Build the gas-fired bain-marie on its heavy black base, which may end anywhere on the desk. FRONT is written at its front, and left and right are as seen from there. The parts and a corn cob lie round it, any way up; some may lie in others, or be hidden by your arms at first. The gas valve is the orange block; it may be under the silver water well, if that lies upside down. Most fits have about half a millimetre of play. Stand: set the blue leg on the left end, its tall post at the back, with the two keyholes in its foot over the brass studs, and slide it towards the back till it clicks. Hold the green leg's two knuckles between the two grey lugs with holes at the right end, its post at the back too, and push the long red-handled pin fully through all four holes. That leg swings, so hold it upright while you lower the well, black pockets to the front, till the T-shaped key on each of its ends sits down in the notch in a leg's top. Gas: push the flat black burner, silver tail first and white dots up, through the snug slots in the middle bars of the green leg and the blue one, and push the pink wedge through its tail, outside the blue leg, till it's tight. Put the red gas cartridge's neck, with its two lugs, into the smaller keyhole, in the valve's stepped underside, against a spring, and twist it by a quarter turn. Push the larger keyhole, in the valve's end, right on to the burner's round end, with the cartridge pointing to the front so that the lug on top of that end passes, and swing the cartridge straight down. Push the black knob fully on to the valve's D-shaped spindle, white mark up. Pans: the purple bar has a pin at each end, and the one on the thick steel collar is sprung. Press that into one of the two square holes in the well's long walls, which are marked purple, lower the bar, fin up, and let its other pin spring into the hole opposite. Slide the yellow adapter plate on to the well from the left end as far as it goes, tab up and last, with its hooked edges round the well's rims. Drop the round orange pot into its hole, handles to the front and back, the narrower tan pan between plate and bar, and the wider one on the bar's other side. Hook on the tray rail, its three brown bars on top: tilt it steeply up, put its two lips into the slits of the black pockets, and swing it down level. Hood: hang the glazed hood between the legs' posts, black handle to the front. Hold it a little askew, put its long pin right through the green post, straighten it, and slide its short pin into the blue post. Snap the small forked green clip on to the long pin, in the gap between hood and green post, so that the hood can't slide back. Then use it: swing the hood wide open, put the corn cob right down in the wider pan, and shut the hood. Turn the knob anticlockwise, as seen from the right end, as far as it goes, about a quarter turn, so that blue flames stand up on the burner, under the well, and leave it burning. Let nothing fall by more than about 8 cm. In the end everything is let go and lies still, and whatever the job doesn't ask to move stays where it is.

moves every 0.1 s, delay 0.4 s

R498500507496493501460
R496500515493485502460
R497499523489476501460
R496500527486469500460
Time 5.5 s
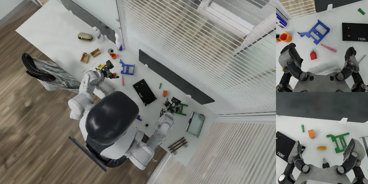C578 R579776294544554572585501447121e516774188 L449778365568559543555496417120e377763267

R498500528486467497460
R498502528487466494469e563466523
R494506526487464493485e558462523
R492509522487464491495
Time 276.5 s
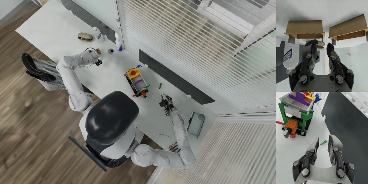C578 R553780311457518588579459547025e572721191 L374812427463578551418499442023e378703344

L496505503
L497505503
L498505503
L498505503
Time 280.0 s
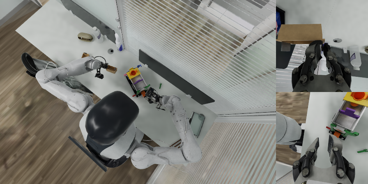C578 R511758301427563526551524583025e574698210 L428791379531591527414514549004e350701320

R484490498491495500500e494504519 L553483454494530495497
R491495499495498501500 L553484454494530495497
R497499500 L552484455493529496497
L551484455493529496497e543507533
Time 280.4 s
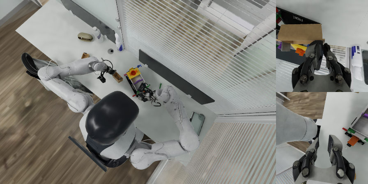C578 R498750298425566499539545580025e570690224 L450785359543590501443526578004e355699326

L552484456494530496497e549513531
Re502510499 L553486452493530495497
Re503512499 L553486453493529495497
L543489462494524496497
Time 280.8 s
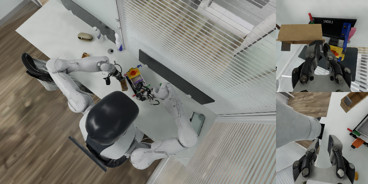C578 R495748298424565495537549579025e569691228 L471778339544586473482537591004e370698339

L537490468496520497497
L526493478497515498497
L520494485498511498497
L510498495499504499497
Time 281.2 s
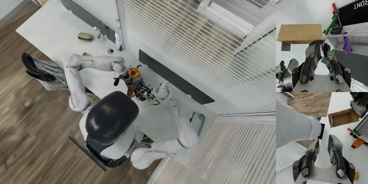C578 R495748298424565494536549579025e569693228 L490772319533579448522547586004e391701349

Re501506499 L504499498
Re501506500
hold
hold
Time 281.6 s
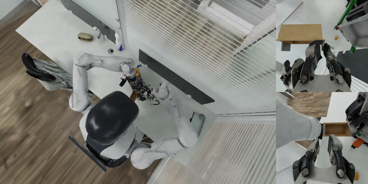C578 R495748298424565495537549579025e569694228 L498770313526577441536549580004e404702351

hold
hold
hold
hold
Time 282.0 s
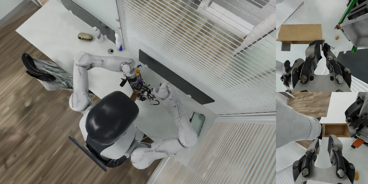C578 R495749298424565495537549579025e569695228 L498770313526577441536549580004e405702351

R494505500
R487510499
R482511499
R484509498
R487507498
R489505499e500510502
R491504500e500510501
R492504499
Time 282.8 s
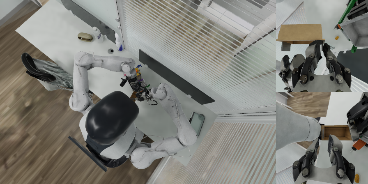C578 R491753298425566495537549579025e569697229 L498770313526577441535549580004e405702351

R492504498
R492504498
R491503499
R494502500501500501475
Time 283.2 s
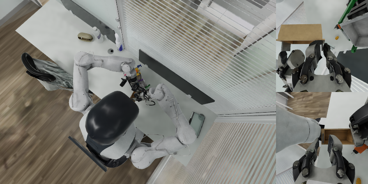C578 R489755298425566495537549579025e569700230 L498770313526577441535549580004e405702351

R496500500501500501475
R497499500500500501487
R497499500
R498499500
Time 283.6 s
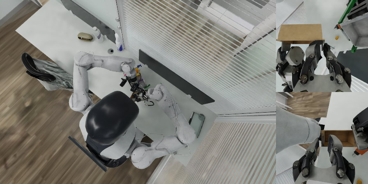C578 R487757297425566495537549579013e569700231 L498770313526577441535549580004e405702351

R498499501
R498499501
R498499500
R498499500
R498499500
R497499500
R498499500
R498499501
R498499501
R498499500
R498499500
R498499500
R498499501
R498499501
R498499500
R498499500
R498499501
R498499501
R498499500
R498499500
R498499501
R498499501
R498499500
R498499500
R498499501
R498499501
L500500500500500500519
R498499500 L500500500500500500519
L500501500500500500514
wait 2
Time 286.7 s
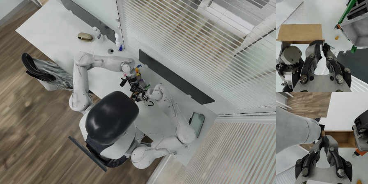C578 R486757297425566495537549579003e569701231 L498770313526576441535549580007e405702351

hold
hold
hold
hold
